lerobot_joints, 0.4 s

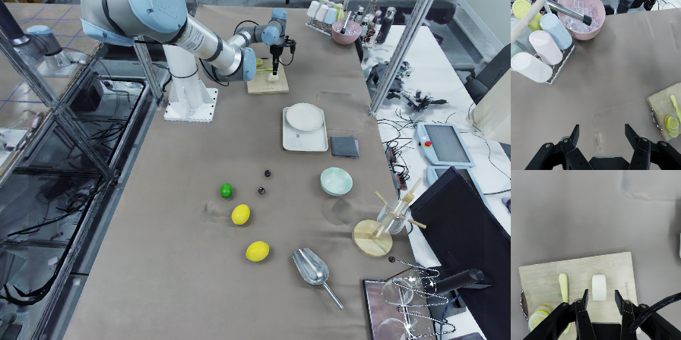R joints 25 -7 40 -81 107 72, 450 220 85, -1 0 -100, 1 -100 0, 55. L joints -87 -91 -92 -100 -143 1, 522 754 227, 8 -13 -99, -22 -97 11, 88. Camera 420 -1130 1005, -4 57 -82, 100 6 0
{"right_j1.pos": 24.6, "right_j2.pos": -7.1, "right_j3.pos": 39.7, "right_j4.pos": -81.1, "right_j5.pos": 106.9, "right_j6.pos": 71.8, "right_grip.pos": 63, "left_j1.pos": -87.1, "left_j2.pos": -90.9, "left_j3.pos": -91.9, "left_j4.pos": -100.2, "left_j5.pos": -142.7, "left_j6.pos": 1.0, "left_grip.pos": 100}

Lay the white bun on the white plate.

{"right_j1.pos": 23.4, "right_j2.pos": -5.0, "right_j3.pos": 29.9, "right_j4.pos": -73.2, "right_j5.pos": 106.2, "right_j6.pos": 70.6, "right_grip.pos": 64, "left_j1.pos": -87.1, "left_j2.pos": -90.9, "left_j3.pos": -91.9, "left_j4.pos": -100.2, "left_j5.pos": -142.7, "left_j6.pos": 1.0, "left_grip.pos": 100}
